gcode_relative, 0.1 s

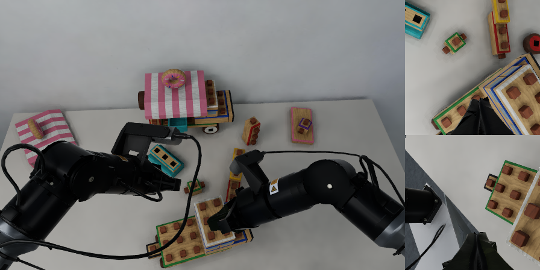R 178 -17 250, -2 70 -71, 52 -60 -61, 0. L 259 82 265, 31 -39 -87, -35 -89 28, 0. Camera 14 15 800, 54 -3 -84, -5 -100 0

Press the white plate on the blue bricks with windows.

T1 G91 G1 X5.0 Y-2.6 Z-5.6 A0.6 B0.0 C-1.2 S0.0
T2 G91 G1 X-1.5 Y-3.1 Z-2.2 A-0.6 B1.3 C1.4 S0.0
